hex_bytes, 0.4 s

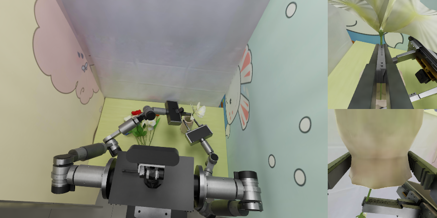R 186 1147 538, -42 17 89, -91 0 -42, 62. L 195 1083 545, 92 39 10, 14 -7 -99, 0. Camera 1335, 1 88 48, 100 -1 0

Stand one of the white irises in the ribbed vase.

800800800800800800C6B6A67E287C8017BD7EDFFF
